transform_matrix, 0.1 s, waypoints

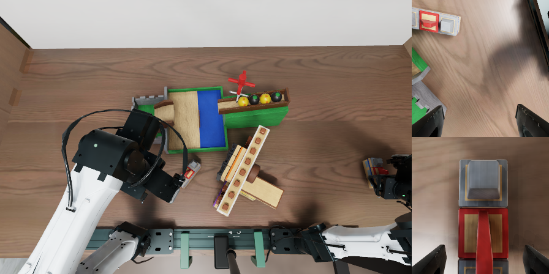R 190 -525 42, 50 0 -87, 1 -100 0, 58. L 161 194 215, -1 0 -100, -89 45 1, 57. Camera 60 37 806, 34 2 -94, 0 -100 -2
right matrix: 0.866 0.010 0.501 0.190 0.010 -1.000 0.002 -0.525 0.501 0.003 -0.866 0.042; gripper: 0.058
left matrix: -0.453 -0.891 -0.009 0.161 -0.891 0.453 0.003 0.194 0.002 0.010 -1.000 0.215; gripper: 0.057

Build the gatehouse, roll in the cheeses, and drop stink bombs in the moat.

right matrix: 0.867 0.006 0.499 0.193 0.004 -1.000 0.005 -0.524 0.499 -0.002 -0.867 0.036; gripper: 0.057
left matrix: -0.451 -0.892 -0.004 0.160 -0.892 0.451 -0.006 0.194 0.007 0.001 -1.000 0.215
